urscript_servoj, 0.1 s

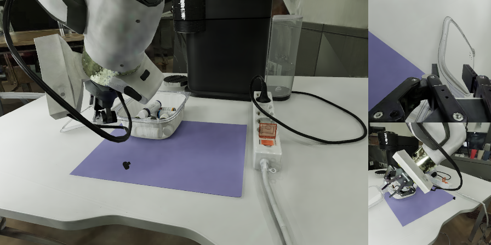R joints -26 25 29 -139 106 152 -58, 497 117 84, 39 60 -70, 55 46 70, 38. Camera 73 -233 301, 84 29 -45, 30 -95 -5
servoj([-0.4528, 0.4390, 0.5097, -2.4224, 1.8443, 2.6597, -1.0180])
rq_move(146)

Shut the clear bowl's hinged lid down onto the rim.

servoj([-0.4721, 0.4552, 0.5110, -2.4389, 1.9943, 2.5634, -1.1787])
rq_move(148)
